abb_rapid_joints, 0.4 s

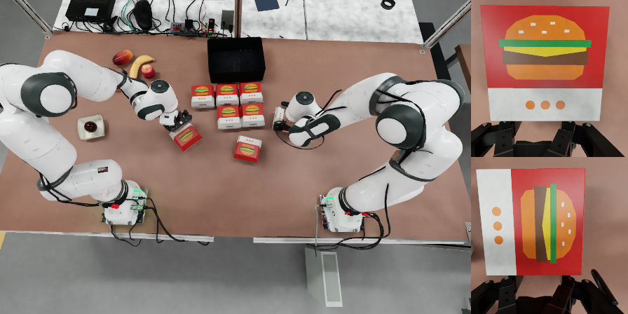R joints 18 14 16 -149 -11 164 55, 351 -258 25, 2 1 -100, -16 -99 -1, 60. L joints 16 19 -41 -147 36 158 82, 371 303 21, -1 0 -100, -66 75 1, 59. Camera -143 -2 1133, 30 0 -95, 3 -100 1
T_ROB_R: MoveAbsJ [17.6,14.4,16.3,-148.7,-11.3,164.3,54.6], vmax, fine, tool0;
T_ROB_R: g_MoveTo 60.0;
T_ROB_L: MoveAbsJ [15.6,19.0,-40.6,-146.9,35.8,157.7,82.0], vmax, fine, tool0;
T_ROB_L: g_MoveTo 58.6;

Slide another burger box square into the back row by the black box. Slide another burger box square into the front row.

T_ROB_R: MoveAbsJ [17.0,19.0,14.1,-139.4,-10.5,158.8,55.4], vmax, fine, tool0;
T_ROB_R: g_MoveTo 60.4;
T_ROB_L: MoveAbsJ [12.1,14.8,-42.1,-151.8,34.7,160.2,74.4], vmax, fine, tool0;
